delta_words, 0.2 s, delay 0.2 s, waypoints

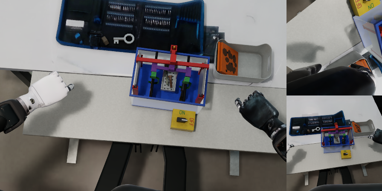R 319 1076 243, -3 97 26, -78 -18 60, 55, tips -34 79 169, -36 151 179, -33 94 115, -52 95 112, -70 99 108. L -254 1079 294, 11 95 29, 86 -24 46, 52, tips 3 84 166, 5 154 179, 14 99 111, 32 102 111, 50 107 111. Camera 1279, 0 97 25, 100 0 0

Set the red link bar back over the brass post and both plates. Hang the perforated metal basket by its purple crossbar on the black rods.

R left 1 up 1 away 1 tipaway 0 open 6t500500500i500499500 L left 11 down 2 near 3 tipnear 2 tipleft 1 open 7t500500500i500499500
